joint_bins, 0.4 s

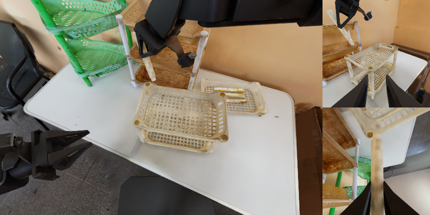R joints -90 18 97 -103 80 28 -49, 544 72 324, 20 47 -86, -82 57 12, 17. L joints -33 -41 16 117 40 -57 1, 321 205 261, 44 -90 -4, -90 -44 0, 28. Torso joints 40. Base. Camera 219 26 586, 50 0 -87, 0 -100 0

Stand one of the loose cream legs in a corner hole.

128 118 140 143 146 104 133 0 128 128 128 128 128 128 128 74 128 128 128 128
